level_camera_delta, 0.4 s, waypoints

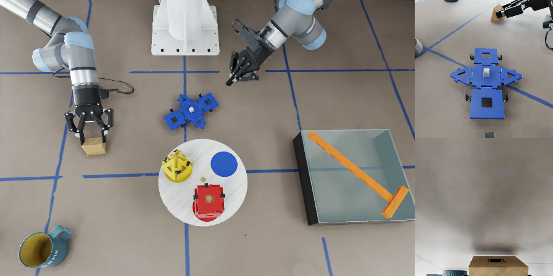R -319 781 335, 12 50 -86, 99 0 14, 62. L 110 732 538, -59 71 -38, -54 0 84, 0. Camera 819, 4 91 41, 100 -5 0

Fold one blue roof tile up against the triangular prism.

R500460520500500501519 L500500500500500501499
